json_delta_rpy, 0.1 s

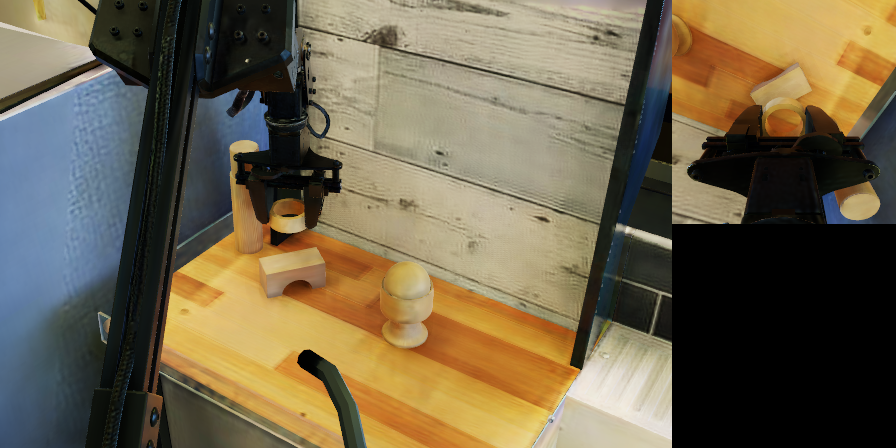R 394 226 82, -1 -1 -100, -44 90 0, 39. Camera -125 -213 507, 67 50 -55, 59 -81 0

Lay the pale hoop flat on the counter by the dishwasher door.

{"arm": {"position": {"x": -3.8, "y": -9.7, "z": 4.9}, "rotation": {"roll": 0.1, "pitch": -0.2, "yaw": 0.4}, "grip": 0.50}}
